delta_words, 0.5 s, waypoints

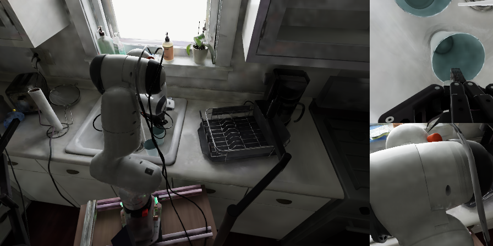R -160 905 856, -9 99 8, -75 -12 66, 0. Camera 1094, 0 72 70, 100 0 0

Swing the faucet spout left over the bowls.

R left 51 up 121 away 22 tipnear 3 ccw 24 tipright 6
